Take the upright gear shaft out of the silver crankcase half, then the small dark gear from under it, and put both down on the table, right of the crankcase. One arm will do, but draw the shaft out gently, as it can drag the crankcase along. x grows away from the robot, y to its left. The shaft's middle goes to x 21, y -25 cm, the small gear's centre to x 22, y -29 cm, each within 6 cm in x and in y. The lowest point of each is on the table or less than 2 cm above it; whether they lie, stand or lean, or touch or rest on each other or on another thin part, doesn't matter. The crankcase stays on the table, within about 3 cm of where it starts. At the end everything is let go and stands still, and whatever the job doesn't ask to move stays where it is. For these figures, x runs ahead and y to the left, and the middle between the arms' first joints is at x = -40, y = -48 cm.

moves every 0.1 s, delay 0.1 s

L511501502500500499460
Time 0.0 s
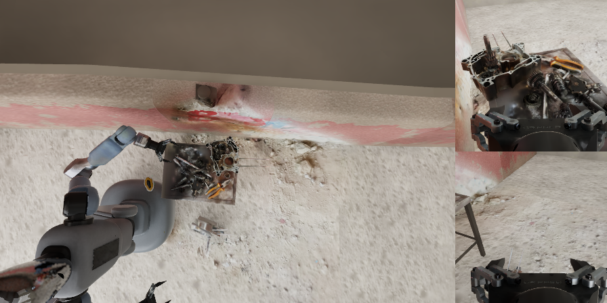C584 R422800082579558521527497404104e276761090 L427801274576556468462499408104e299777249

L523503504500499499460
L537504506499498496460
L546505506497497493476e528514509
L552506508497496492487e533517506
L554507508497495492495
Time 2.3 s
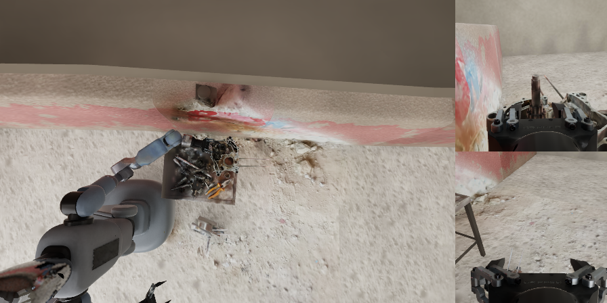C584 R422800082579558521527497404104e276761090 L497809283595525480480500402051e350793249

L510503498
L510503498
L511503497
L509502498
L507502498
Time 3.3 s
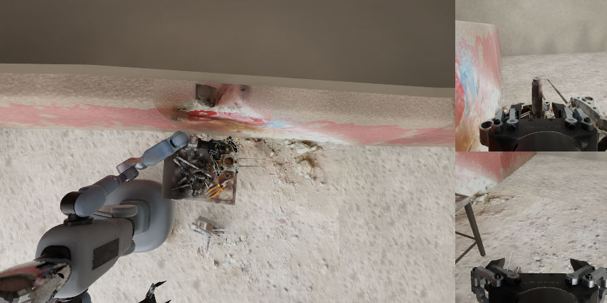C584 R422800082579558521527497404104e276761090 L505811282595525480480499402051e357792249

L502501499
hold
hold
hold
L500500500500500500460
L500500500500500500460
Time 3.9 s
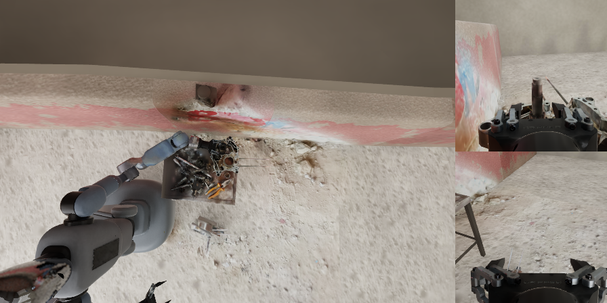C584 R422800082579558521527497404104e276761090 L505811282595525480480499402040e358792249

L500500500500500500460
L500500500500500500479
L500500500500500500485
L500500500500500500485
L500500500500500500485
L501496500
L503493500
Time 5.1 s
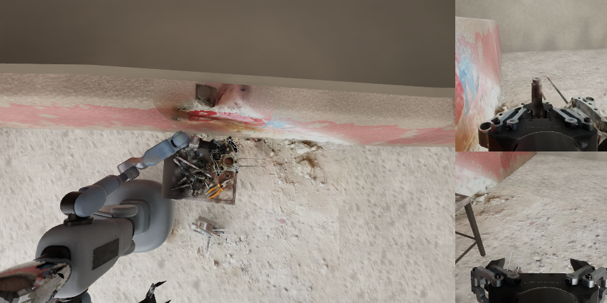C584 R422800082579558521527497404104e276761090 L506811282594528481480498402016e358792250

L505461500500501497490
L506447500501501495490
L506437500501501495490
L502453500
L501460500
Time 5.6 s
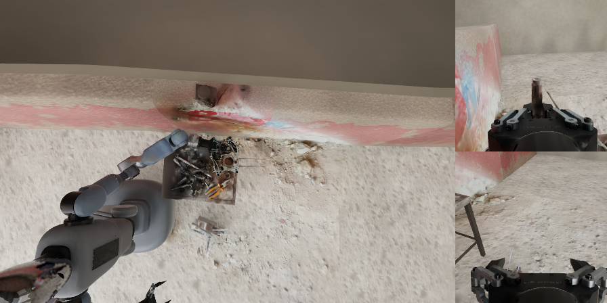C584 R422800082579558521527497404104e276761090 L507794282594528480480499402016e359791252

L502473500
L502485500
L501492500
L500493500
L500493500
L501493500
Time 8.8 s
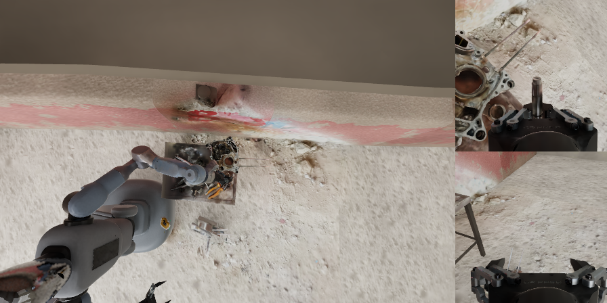C584 R422800082579558521527497404104e276761090 L509798235555583488558452434016e388770267

L503516484491491513490
L503517482490491513490e522489492
L503518485490491512490e519486498
L502520490491491512490
L501522490490491513490
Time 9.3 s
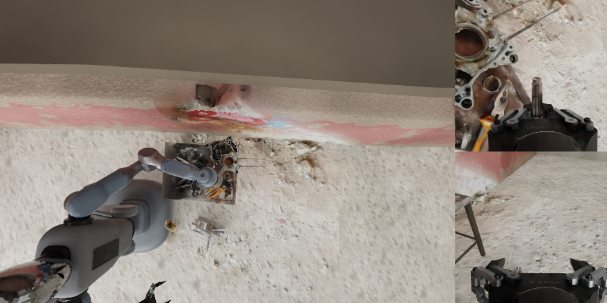C584 R422800082579558521527497404104e276761090 L510806228538590480578457454016e398765263

L501523488489491513490e517490493
L502523492489490513490e516486497
L502524496491491513490
L501529495492492511490
L500530493494494509490
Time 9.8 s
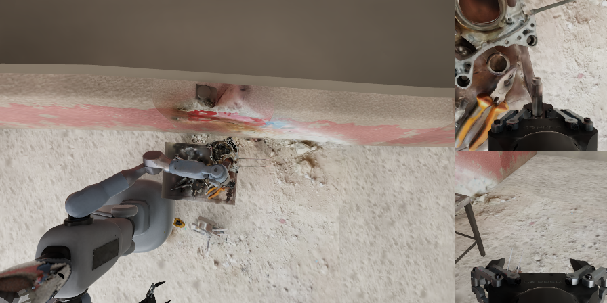C584 R422800082579558521527497404104e276761090 L510818222522592467592469475016e405762259

L499527496495496507490
L501517496496497504490e505496497
L501514498e502497500
L500513500
L499513499
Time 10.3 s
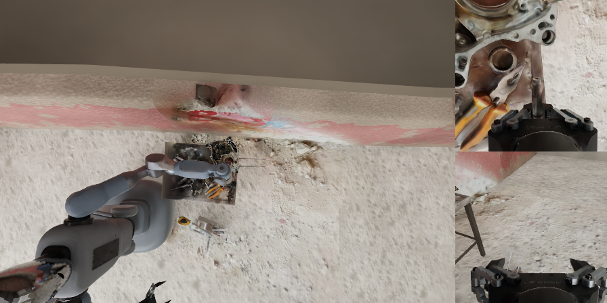C584 R422800082579558521527497404104e276761090 L511826221518591464595474482016e407762255

L498512497
L498511498
L499510499
L499509498
L499508497
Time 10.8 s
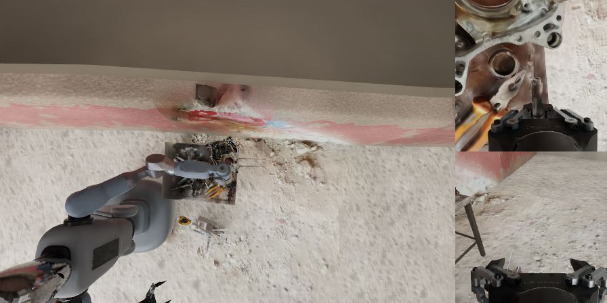C584 R422800082579558521527497404104e276761090 L511830221518591464595474482016e407763255

L499508498
L498507498
L498506499
L499504499
L499503499
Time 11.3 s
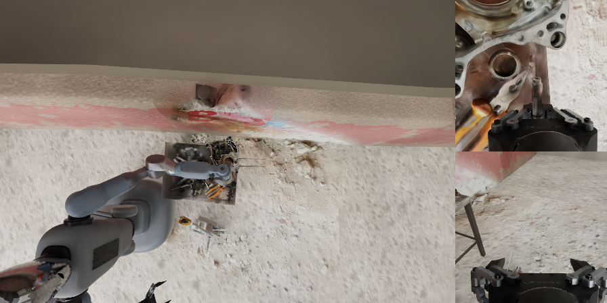C584 R422800082579558521527497404104e276761090 L511832221518591464595474482016e407763254

L499502498
L499502498
L499502498
hold
hold
hold
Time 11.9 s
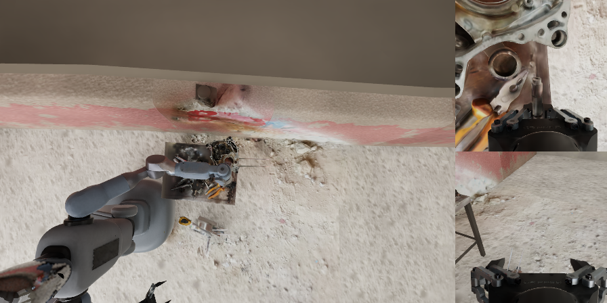C584 R422800082579558521527497404104e276761090 L510833220518591464595474481016e407763254

hold
L500500500500500500515
L500500500500500500515
L500500500500500500512
hold
hold
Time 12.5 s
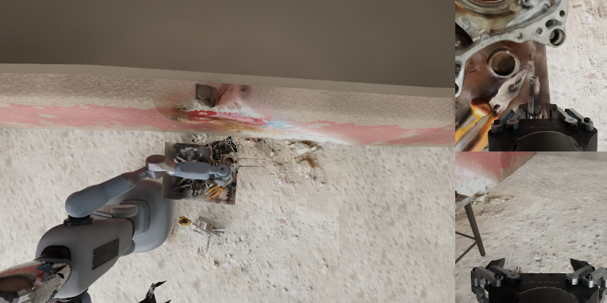C584 R422800082579558521527497404104e276761090 L511832220518591463594473481029e407763254

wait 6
L498490505
L496480509
L496467514502499500500
L495460516503499500500
L495455523506498499500
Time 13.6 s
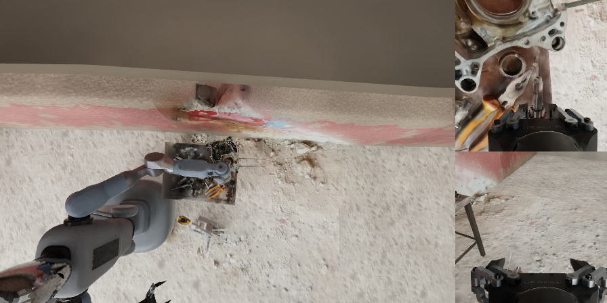C584 R422800082579558521527497404104e276761090 L507822225516593466595476481029e405760260

L493456531510496499500
L492466539511496499500
L491476546512496500500
L489491551512496501500
L491499552512496501500
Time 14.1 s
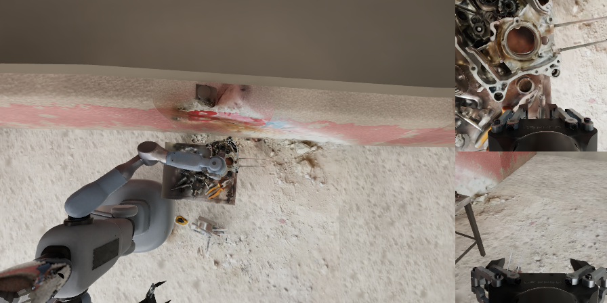C584 R422800082579558521527497404104e276761090 L503808245518597485597479484029e402750272

L490505552512495501500
L491507552512495501500
L491507549510496501500
L491508545509496501500
L492507538506497501500
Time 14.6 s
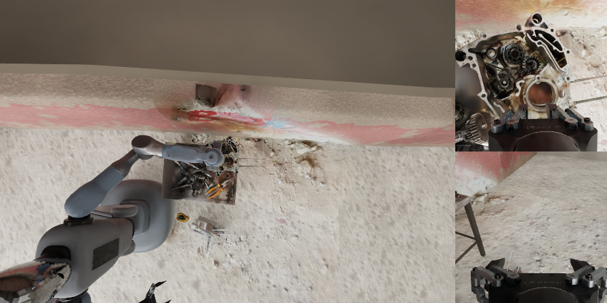C584 R422800082579558521527497404104e276761090 L499811271517598505598484488029e397746279

L494506529e494490510
L497503517e496491507
L499499509
hold
hold
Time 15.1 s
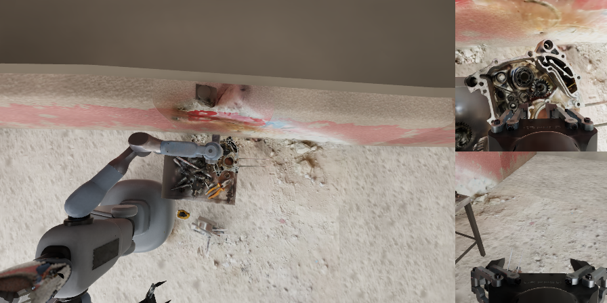C584 R422800082579558521527497404104e276761090 L497812278516598507598485489029e396744281

hold
L502510504500500500495
L504521508500500500495
L502529510
L501528509
L501524507
L501519506
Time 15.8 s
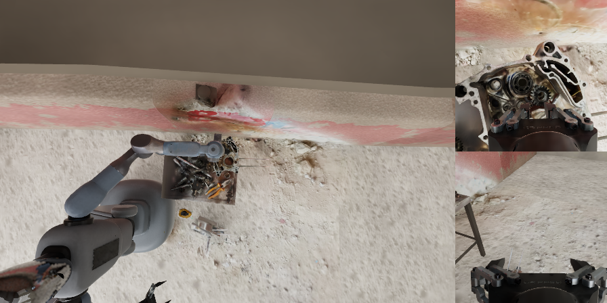C584 R422800082579558521527497404104e276761090 L500823282517598507598484489025e397746279

L500513504
L499510503500499500500
L500510502
L500510501
L500509501
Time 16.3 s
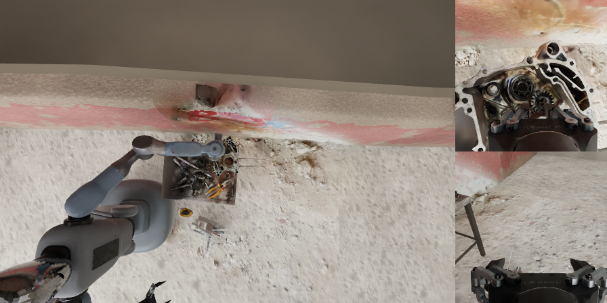C584 R422800082579558521527497404104e276761090 L500828283517598507598484490025e398748278

L499508501
L499507502
L500507501
L500507501
L499505501
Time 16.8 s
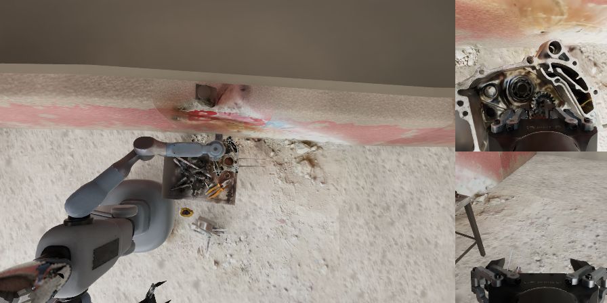C584 R422800082579558521527497404104e276761090 L501831283517598507598484490025e398748277

L499503501
L499502501
hold
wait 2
L499501500500499501475
L499500500500499500475
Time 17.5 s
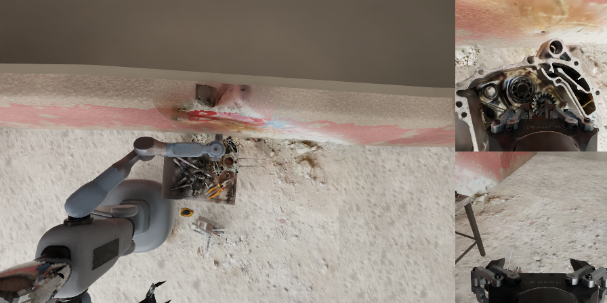C584 R422800082579558521527497404104e276761090 L500832283516598507598485490015e398749276

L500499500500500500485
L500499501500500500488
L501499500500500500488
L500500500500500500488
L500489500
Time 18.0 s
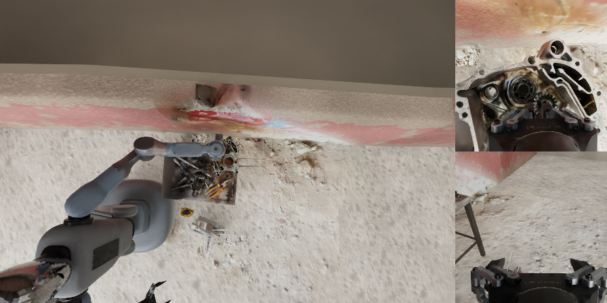C584 R422800082579558521527497404104e276761090 L500832283516598507598484490013e398748277

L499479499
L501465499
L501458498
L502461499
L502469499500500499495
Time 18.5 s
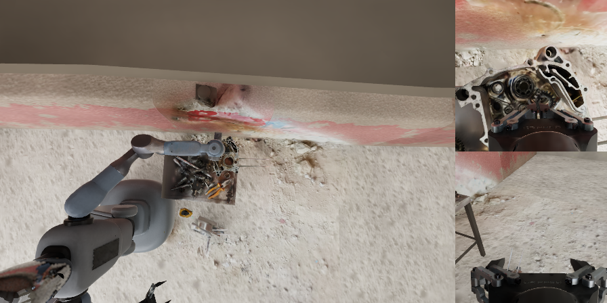C584 R422800082579558521527497404104e276761090 L500817283516598507598485490000e398745279

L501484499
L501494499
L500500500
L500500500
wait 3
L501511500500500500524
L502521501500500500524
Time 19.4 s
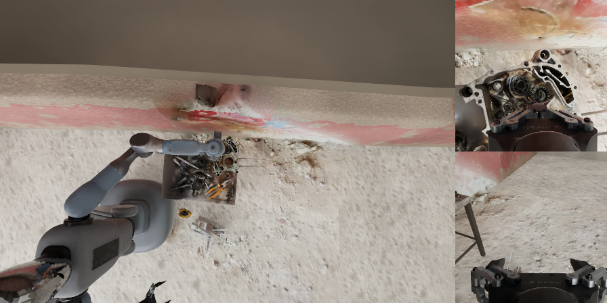C584 R422800082579558521527497404104e276761090 L500814283517598507598484490004e398743280

L501529502500500501519
L501527503500500501506
L501523502
L500518502
L500512502
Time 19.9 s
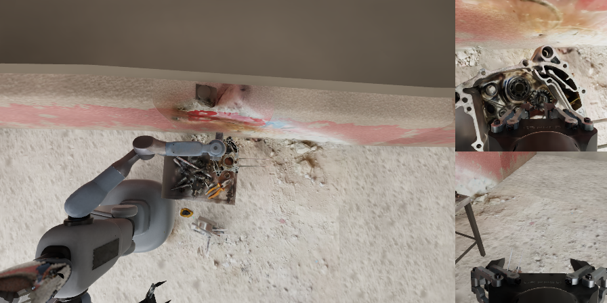C584 R422800082579558521527497404104e276761090 L502825283516598507598484490023e399746277

L500510502
L501510501
L500510501
L500508501
L500507501
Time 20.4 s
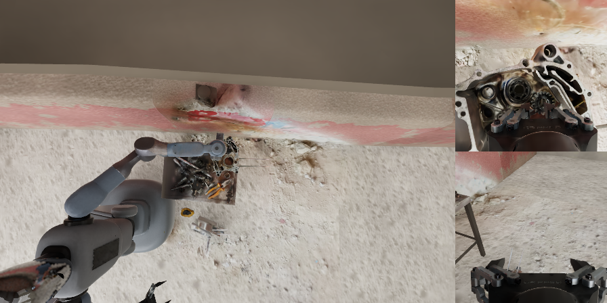C584 R422800082579558521527497404104e276761090 L502829284516598507598485490023e400747276

L500507500
L500507501
L500506501
L500504501
L499502500
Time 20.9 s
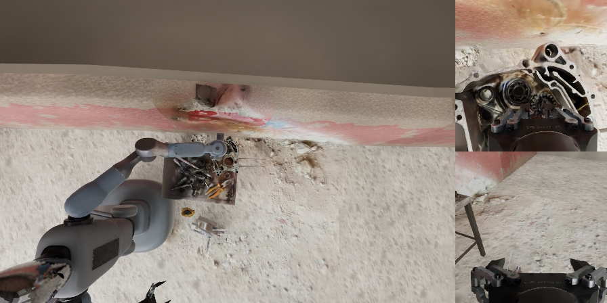C584 R422800082579558521527497404104e276761090 L502831284516598507598485490023e401748275

hold
hold
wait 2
L500501501500500500476
L500500500500500500476
L500500500500500500486
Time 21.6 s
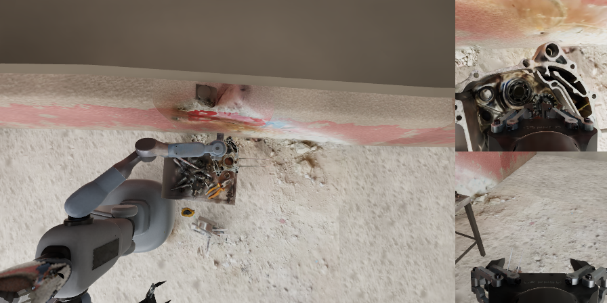C584 R422800082579558521527497404104e276761090 L502832284516598507598485490013e400748275

L500500499500500500488
L500500500500500500488
L500500500500500500488
L500490500
L499479500
L501465499
L502457498
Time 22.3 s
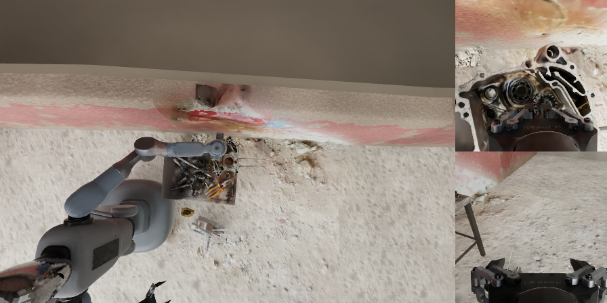C584 R422800082579558521527497404104e276761090 L501825284515599508599486490013e400746276

L503461498
L503467499
L501482499
L502492499
hold
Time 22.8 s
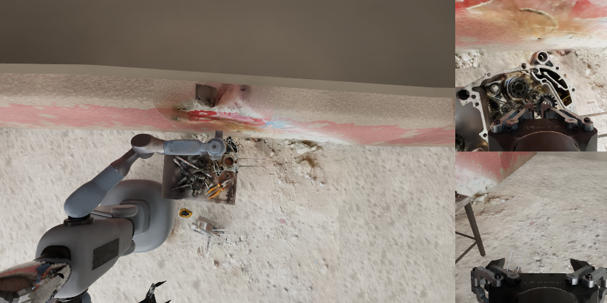C584 R422800082579558521527497404104e276761090 L501813284516598508598485490013e399743279

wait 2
L499499488
L498498476
L497497460500502499490
L495497451
L494497444500503499490
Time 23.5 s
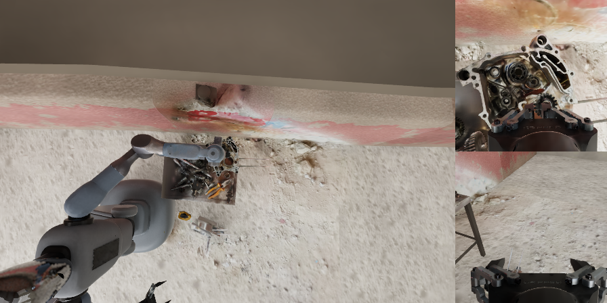C584 R422800082579558521527497404104e276761090 L500812270517598507598484491013e399744279

L494497441500504499490
L494496440500504499490
L494496441500503498490
L495495442500503498490
L495495442500504499490
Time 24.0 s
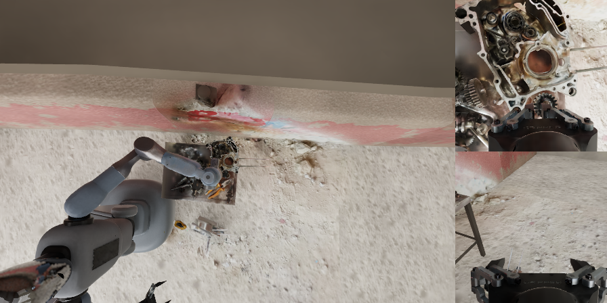C584 R422800082579558521527497404104e276761090 L496810242519598506598482487013e402746275

L495499442500504499490
L495502443501503498490
L494516446500503499490
L494525450500503499490
L495537464
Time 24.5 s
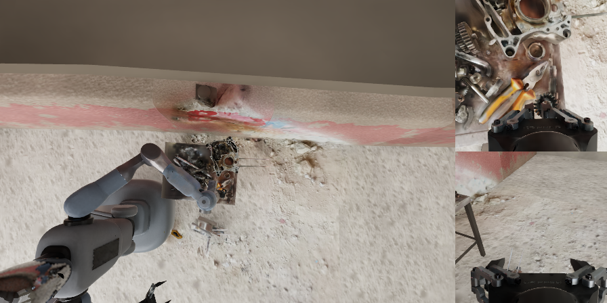C584 R422800082579558521527497404104e276761090 L494815214522598505596480483013e408747268

L495542472500502500490e503515485
L496538486e500511491
L497530493
L499521497
L499516498
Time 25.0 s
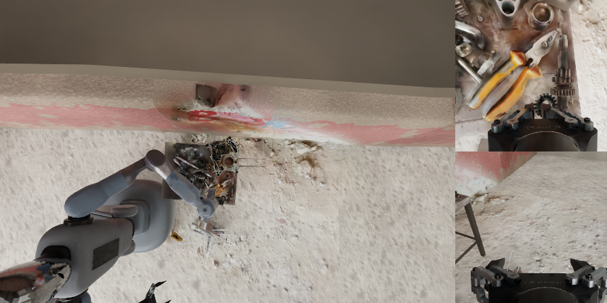C584 R422800082579558521527497404104e276761090 L493831206522598505596480482013e409753262

L500513499
L500513498
L499508499
L499503500
hold
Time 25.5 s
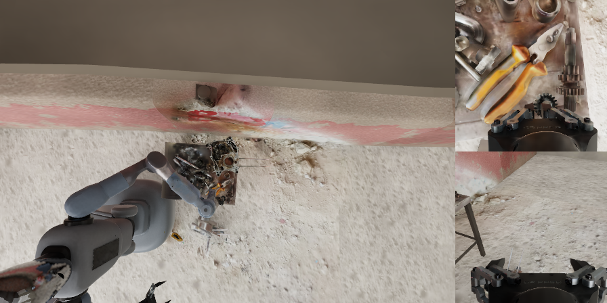C584 R422800082579558521527497404104e276761090 L492835205521598505596480482013e408755261

hold
L501500501500500500514
L501500500500500500512
L501500500500500500509
hold
hold
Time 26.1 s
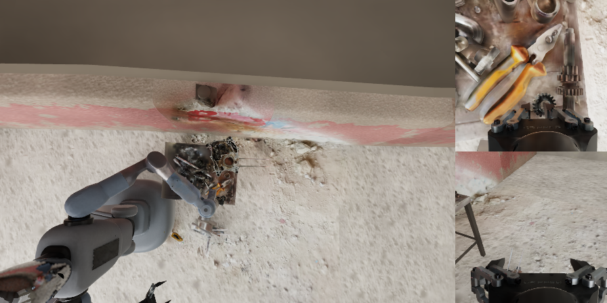C584 R422800082579558521527497404104e276761090 L493835205522597505596480482022e409755261

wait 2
L497491500
L495481499
L496474498
L497473498
L499483499
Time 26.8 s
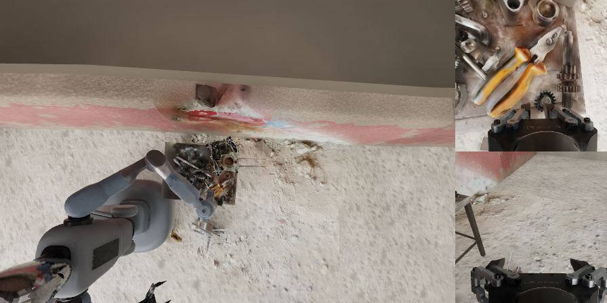C584 R422800082579558521527497404104e276761090 L490827205521598505596481482022e409753262

L501493499
hold
hold
L497488500500500500540
L495477499500500500540
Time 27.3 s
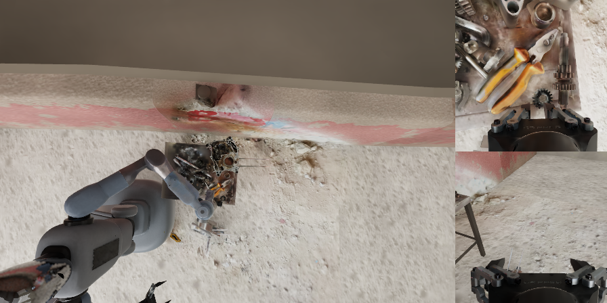C584 R422800082579558521527497404104e276761090 L489825205521598505596481482033e409751264

L497470498500500499537
L496471497500500499518
L498482499500500499507
L501493499e501493503
hold
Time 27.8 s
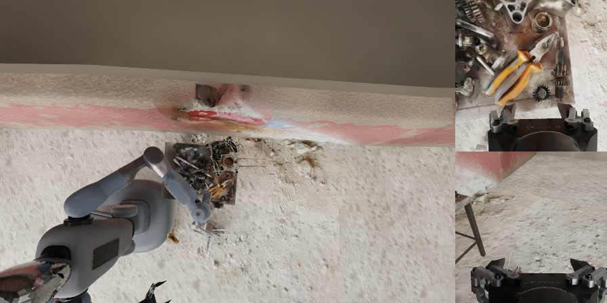C584 R422800082579558521527497404104e276761090 L488815204521598505596480482069e410747266

hold
hold
hold
hold
hold
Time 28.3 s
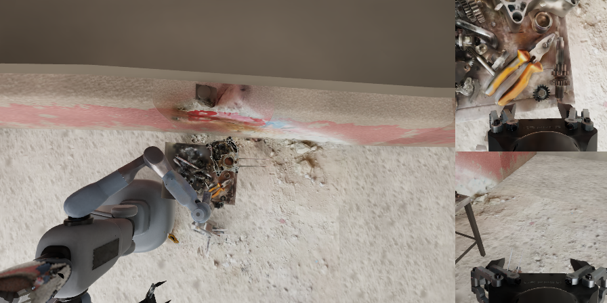C584 R422800082579558521527497404104e276761090 L488815204521598505596480482069e410746266

hold
hold
hold
hold
hold
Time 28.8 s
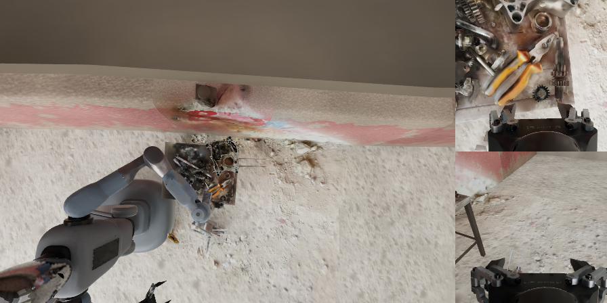C584 R422800082579558521527497404104e276761090 L488814204522597505596480482069e410746266

hold
hold
hold
hold
hold
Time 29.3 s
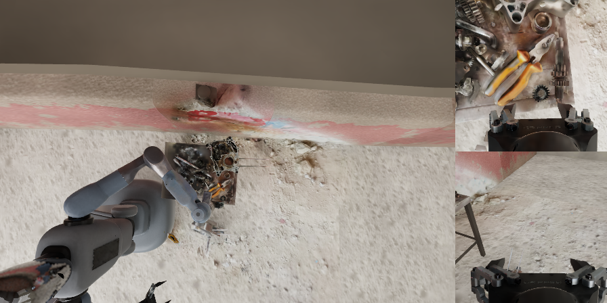C584 R422800082579558521527497404104e276761090 L488814204522597505596480482069e410746266

done
